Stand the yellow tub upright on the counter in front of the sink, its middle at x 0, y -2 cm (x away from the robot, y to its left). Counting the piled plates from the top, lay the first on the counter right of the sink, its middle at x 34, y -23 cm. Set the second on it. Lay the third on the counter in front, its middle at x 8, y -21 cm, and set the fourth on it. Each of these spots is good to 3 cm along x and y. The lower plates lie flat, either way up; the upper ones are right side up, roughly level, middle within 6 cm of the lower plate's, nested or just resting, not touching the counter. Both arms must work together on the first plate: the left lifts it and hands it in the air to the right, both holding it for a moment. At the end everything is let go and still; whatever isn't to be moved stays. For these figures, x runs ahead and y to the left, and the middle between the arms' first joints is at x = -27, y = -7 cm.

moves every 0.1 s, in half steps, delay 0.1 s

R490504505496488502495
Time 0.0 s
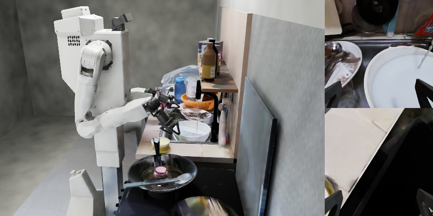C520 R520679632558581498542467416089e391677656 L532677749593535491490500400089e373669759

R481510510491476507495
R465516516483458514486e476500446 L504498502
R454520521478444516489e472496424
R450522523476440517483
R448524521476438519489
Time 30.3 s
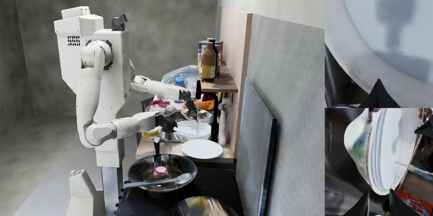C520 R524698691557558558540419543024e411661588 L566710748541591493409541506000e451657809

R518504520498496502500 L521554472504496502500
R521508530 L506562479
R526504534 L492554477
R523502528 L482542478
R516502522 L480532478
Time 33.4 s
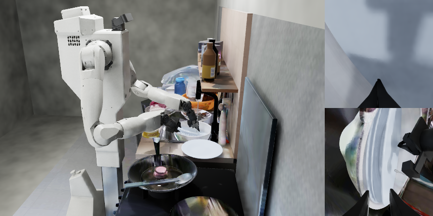C520 R530701698553561558541421546024e419664595 L568724739544590503410544504000e453663796

R516500516 L474520485497502510500
R511506511 L472522485497502510500
R509508509 L474520485497502510500
R511504509 L474520485497502510500
R511498509 L472522485497502510500
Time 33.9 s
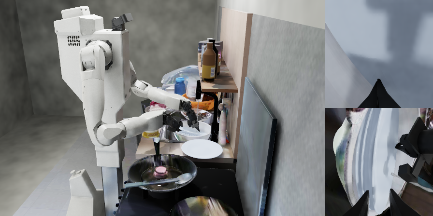C520 R533702701553561558541421546024e422666599 L568724739544590503410544504000e453663796

R513498511 L474522485497502508500e487510487
R513500513 L474520485497502508500e487510487
R514504515 L474520485497504508500
R512506515 L474520485497504510500
R511506511500500498475 L473506489497504510500
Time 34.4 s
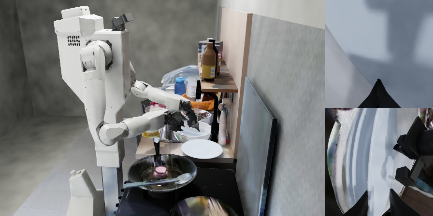C520 R536703704553562558541421546025e424667601 L568724739544590503410544504000e452664795

R509504509500500498475 L473492493497502508500
R507496507502500498488 L476456504497502506500
R507488505 L488422521498502502500
R498474500509504491500 L501396552489508493500
R489460495516508484500 L512388581480510486500e462470580
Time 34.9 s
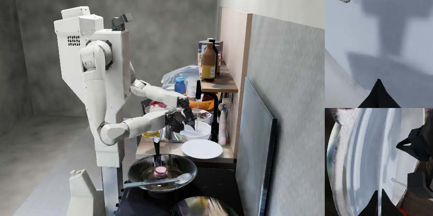C520 R537705705553563557541422547003e425667603 L559720736536593498407536506000e451663799

R485442489529514473497 L504398594478512486500e448468584
R482438482535518466497 L484424584479514490500
R482448458531522469497 L464446558473518493500
R476462440524524477497 L465450548469520487500
R476476406513528485497 L457468531469520487500
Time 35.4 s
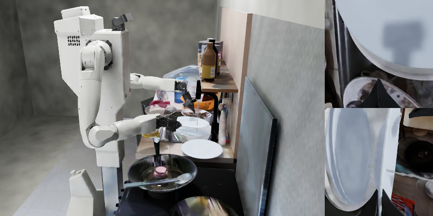C520 R533694702570537560528407525004e411667599 L560694754543586473412547506000e440655818

R487482431505520491497 L465488516479514492500
R484488421503520494497e441484478 L457492510475516492500
R480482400505528493497e429478475 L454482505465520488500
R486476423505522491497 L473476511475512487500
R475494414500520498497 L457496510475516490500
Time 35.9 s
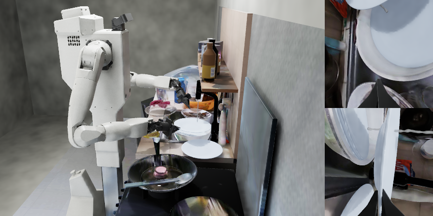C520 R529692681584529546526404514004e395664594 L551686756544569443418557505000e425652825

R485494393500528498497 L450490501467522487500
R489480374501538492497 L455480509462520486500
R507496387499540494497 L465498510477512492500
R521510407502542496497e472516537 L480500504485506495500
R546512441503540494497e499542566 L494496503494502497500
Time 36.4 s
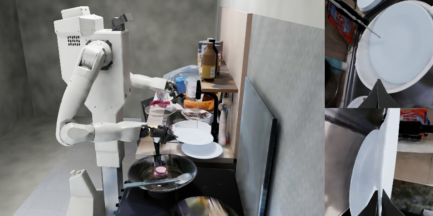C520 R525696652593532518531405507004e382658589 L538685757537548420423564503000e413650827

R562508461501538494497 L504488504
R554498482501526494497 L509488505
R545480487501516490497 L508488503
R529472491499508488497 L508490503
R519476488497504490497 L506490503
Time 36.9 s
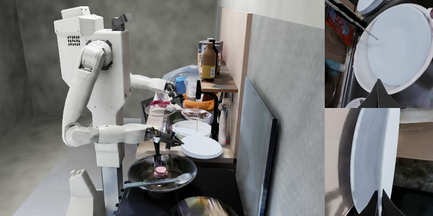C520 R534702645594533496533406497004e385666602 L537686757537546419423564502000e412650827

R513476491497502492497 L504494504
R511474493497502492497 L502496502
R511474493497502490497
R511474493497502490497
R510478495499500494497
